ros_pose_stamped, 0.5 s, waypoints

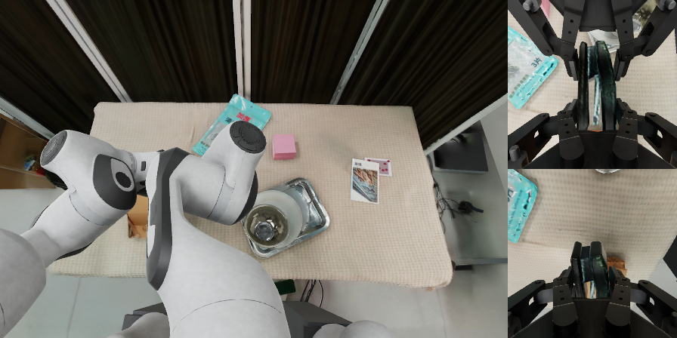R 389 143 170, -4 42 -91, -99 -11 -1, 44. L 382 196 163, 6 -42 -91, -99 -13 0, 46. Camera 182 -13 877, 37 2 -93, 6 -100 1
right_pose: {position: {x: 0.3888, y: 0.1434, z: 0.1698}, orientation: {x: -0.727, y: 0.652, z: 0.158, w: 0.146}}
right_gripper: {position: 0.0443}
left_pose: {position: {x: 0.3825, y: 0.1964, z: 0.1632}, orientation: {x: 0.734, y: -0.643, z: 0.164, w: 0.143}}
left_gripper: {position: 0.0459}

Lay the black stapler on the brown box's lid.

right_pose: {position: {x: 0.3890, y: 0.1468, z: 0.1707}, orientation: {x: -0.724, y: 0.654, z: 0.162, w: 0.147}}
right_gripper: {position: 0.0742}
left_pose: {position: {x: 0.3845, y: 0.1965, z: 0.1632}, orientation: {x: 0.736, y: -0.641, z: 0.163, w: 0.144}}
left_gripper: {position: 0.0057}
